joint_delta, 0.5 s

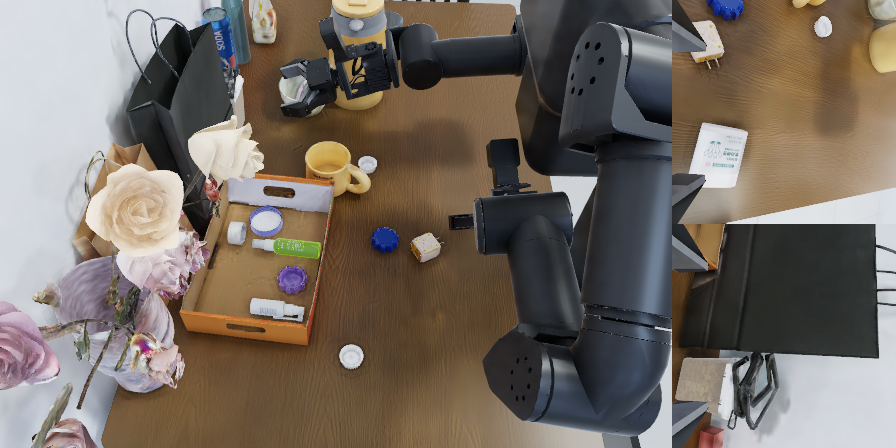R joints 19 -10 0 -107 -7 11 5, 471 -242 168, 96 12 -25, 13 -99 2, 107. L joints -16 57 -91 -144 23 49 11, 59 17 106, 6 -61 -79, -99 -13 3, 103. Camera 275 698 950, 5 -61 -79, -100 -7 -1

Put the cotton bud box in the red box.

L488497463519457480473501
